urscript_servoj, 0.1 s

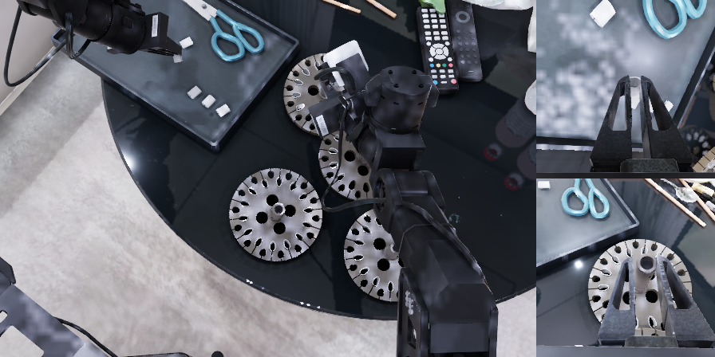R joints 36 167 -138 -10 14 -23, 523 135 121, 52 75 -41, 85 -49 17, 17. L joints 14 137 -63 -16 -28 -23, 449 377 65, 48 -30 -82, 35 -80 49, 8. Camera 142 -25 777, 29 21 -93, 58 -82 0
servoj([0.6294, 2.9137, -2.4094, -0.1674, 0.2448, -0.4039]) # right
rq_move(212) # right
servoj([0.2392, 2.3866, -1.1077, -0.2723, -0.4930, -0.3969]) # left
rq_move(234) # left

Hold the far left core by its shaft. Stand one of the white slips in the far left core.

servoj([0.6303, 2.9167, -2.4146, -0.1579, 0.2455, -0.4037]) # right
rq_move(240) # right
servoj([0.1742, 2.3843, -1.0894, -0.3180, -0.5160, -0.2994]) # left
rq_move(250) # left
